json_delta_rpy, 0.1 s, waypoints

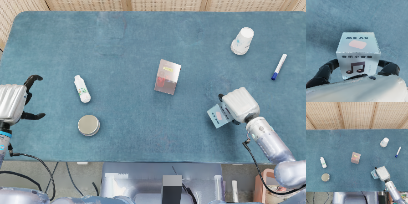R 343 -217 97, 13 3 -99, 87 47 13, 69, tips -1 86 129, -10 143 143, -21 78 98, -34 85 78, -49 82 68. L 317 379 221, 49 -35 -80, 85 1 52, 96, tips -11 70 140, -2 154 141, 12 81 93, 28 85 80, 45 83 71. Camera 24 35 876, 40 1 -91, 3 -100 0

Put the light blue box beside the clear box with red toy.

{"right": {"position": {"x": -1.3, "y": 10.8, "z": 0.8}, "rotation": {"roll": 5.0, "pitch": 1.5, "yaw": -1.9}, "grip": 0.46, "thumb": {"thumb_x": -0.1, "thumb_y": -0.4, "thumb_z": 0.4}}}
